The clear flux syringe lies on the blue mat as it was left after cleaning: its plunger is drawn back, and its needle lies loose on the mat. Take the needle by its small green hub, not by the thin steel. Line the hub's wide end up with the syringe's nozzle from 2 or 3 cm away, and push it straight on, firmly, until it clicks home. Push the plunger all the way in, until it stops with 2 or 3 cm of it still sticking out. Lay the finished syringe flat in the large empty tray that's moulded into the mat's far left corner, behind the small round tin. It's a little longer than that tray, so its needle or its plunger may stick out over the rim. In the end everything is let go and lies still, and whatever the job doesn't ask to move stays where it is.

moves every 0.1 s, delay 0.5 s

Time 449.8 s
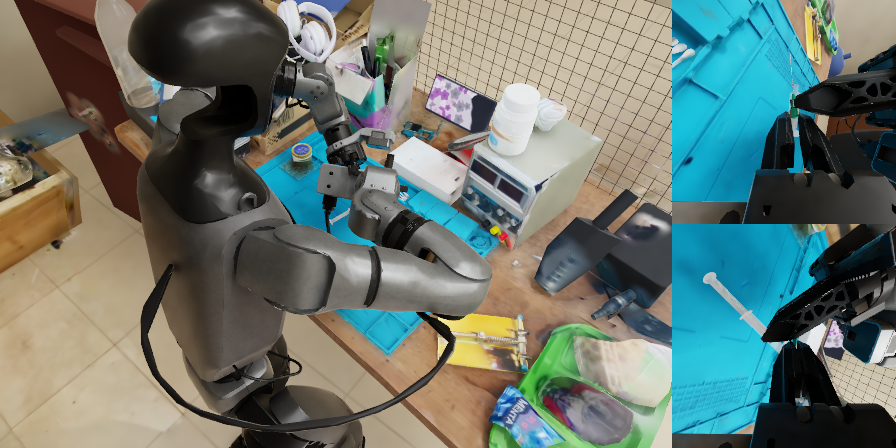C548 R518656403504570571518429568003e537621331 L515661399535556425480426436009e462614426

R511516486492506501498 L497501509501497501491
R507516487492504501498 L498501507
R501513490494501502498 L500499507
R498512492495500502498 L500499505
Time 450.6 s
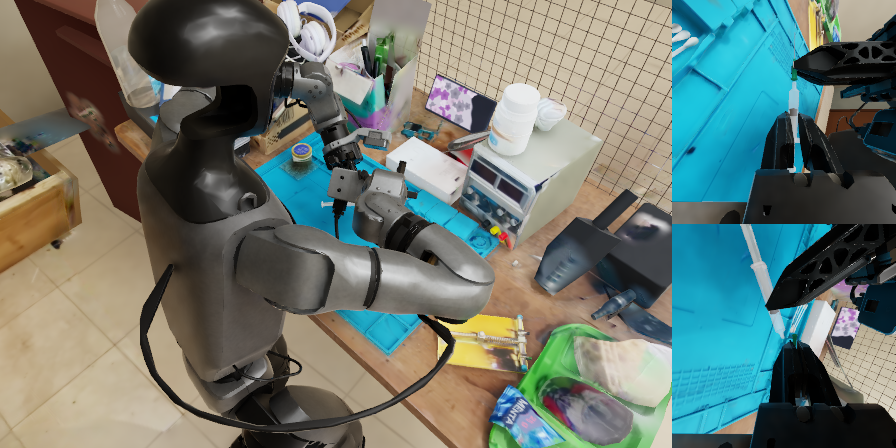C548 R523658400511573568522432569003e538620329 L513662400534557425482425436009e461615426

R498506495497500501498 L501499502
R497504497 L501499501
R498503498
R498502499
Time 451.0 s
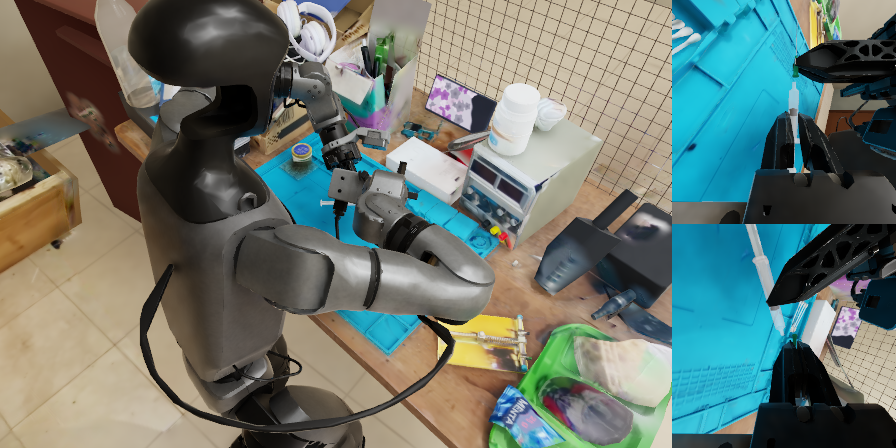C548 R523659400511573567522432570003e538621329 L512662400534557425484425436009e460615426

R498501500
R498501499
R498501499
R498501499
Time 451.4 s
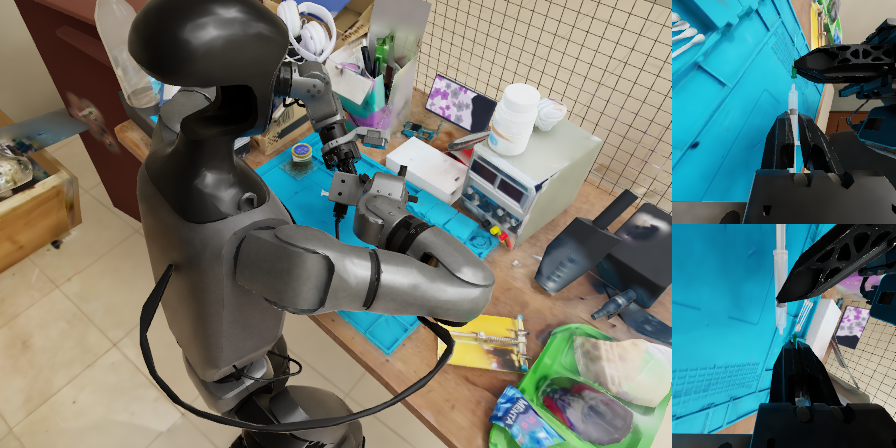C548 R524660399511574566523433571003e538621328 L512662400535557425484425436009e460615426

R498501499
R498501499
R498501499
R498501499
R504502497
R509502496
R507503496
R506501497
R506493504504498500498 L498502497
R514487507506500498498 L494505494499502504491
R511486509507500498498 L495505495499502504491
R510486509507500498498 L496504496499502503491
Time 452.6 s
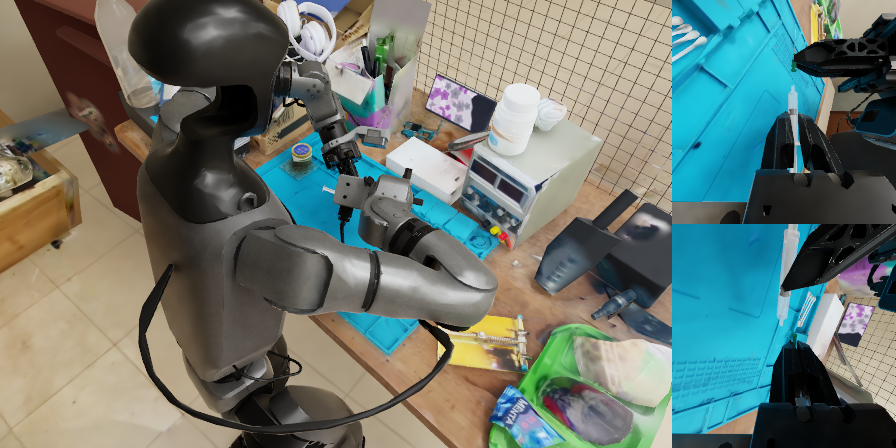C548 R527663395512578561525438574003e538620326 L513661402537557426483426435010e460615426

R510487509507500498498 L498503498
R511487509507500497498
R511487509507500497498
R510486509507500497498
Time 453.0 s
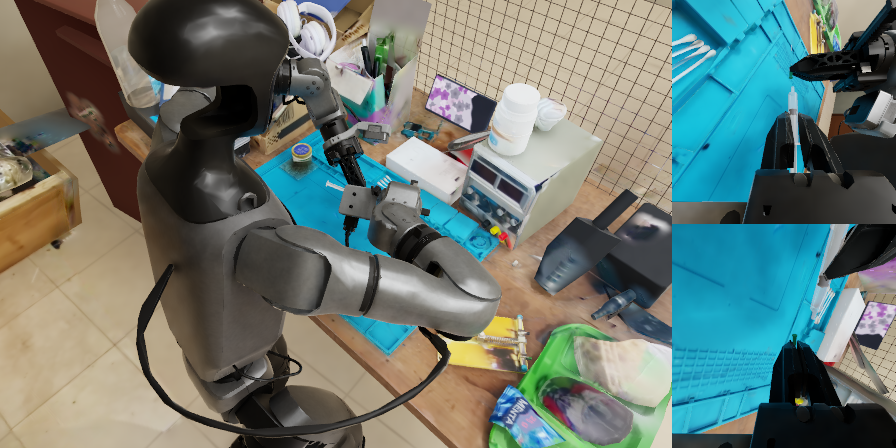C548 R527665393508580559525441577003e538620323 L514661402537557426483426435010e460615426

R508486510507501498498
R506486510507500498498
R505487510507500498498
R505486511507500497498
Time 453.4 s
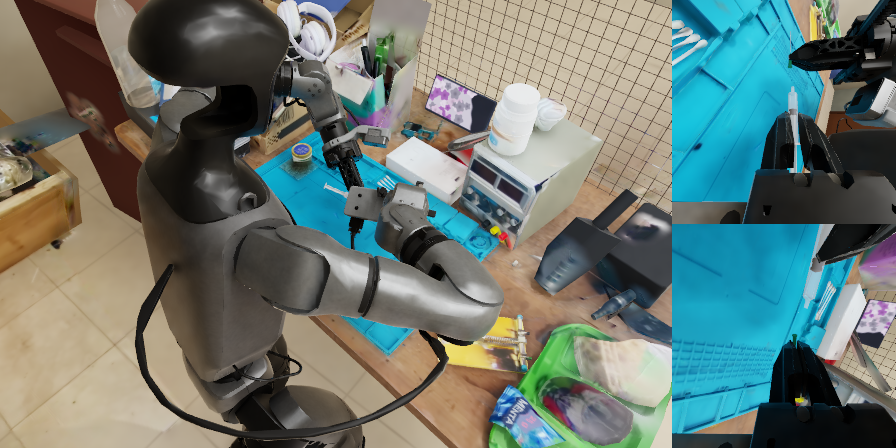C548 R529665392508580559525441577003e538619322 L513662401535557425483425436010e460615426

R505487511507501497498
R505486511507501497498
R504489509505500497498
R502492506503500498498
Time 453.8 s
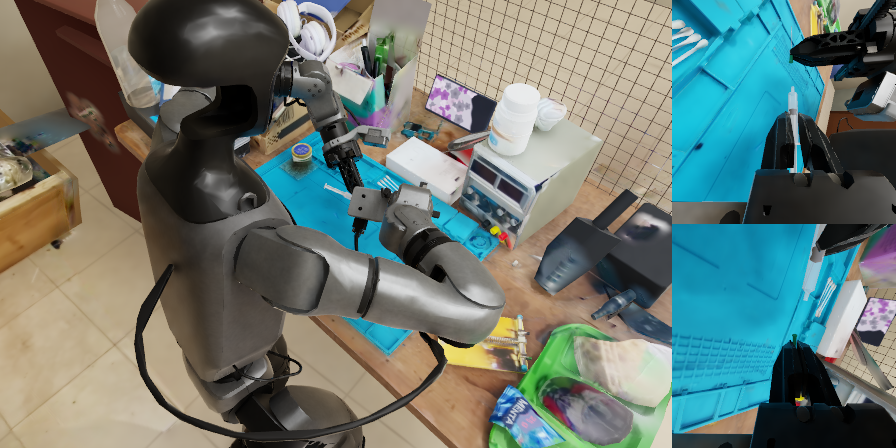C548 R530665392507580559525441577003e538619321 L513662401535557426483426435009e460615426

R501496503
R501498501
hold
hold
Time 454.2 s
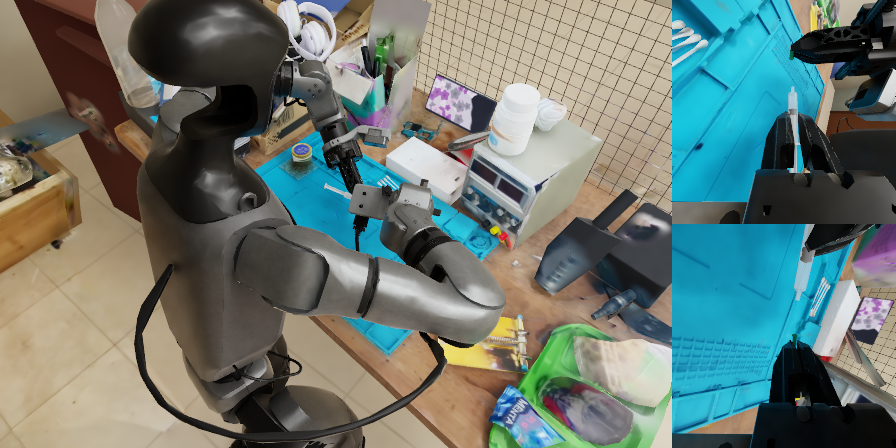C548 R531663394509578562525438574003e538619321 L513662401535557425483426435009e460615426

hold
R499502498501502502498
R498503497501505504498
R498505495501507506498
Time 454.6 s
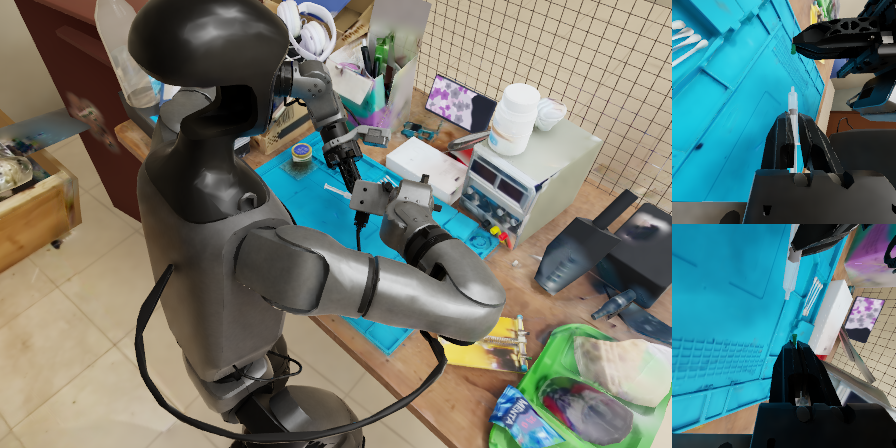C548 R531662395510576564524436573003e538619321 L513662401535557426483426435009e460615426

R497506494501507507498
R496506494501506507498
R496505496501506507498
R496505496501506506498
R497504497501504505498
